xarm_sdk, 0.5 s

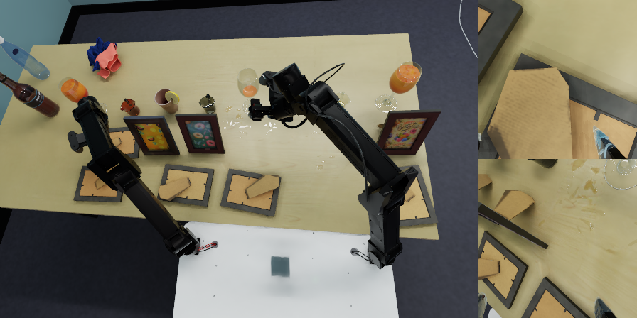R 377 61 222, 21 62 -76, 25 -78 -57, 68. L 352 686 40, -18 46 -87, 88 47 6, 80. Camera -14 11 943, 33 14 -93, 5 -99 -13
right.set_servo_cartesian([377.1, 61.2, 221.9, -142.8, -18.6, 4.4])
right.set_gripper_position(663)
left.set_servo_cartesian([352.2, 686.2, 40.4, 176.0, -29.2, 119.8])
left.set_gripper_position(778)

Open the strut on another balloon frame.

right.set_servo_cartesian([377.2, 61.1, 221.7, -142.9, -18.5, 4.5])
right.set_gripper_position(665)
left.set_servo_cartesian([354.5, 679.4, 37.8, 176.4, -16.4, 124.7])
left.set_gripper_position(775)
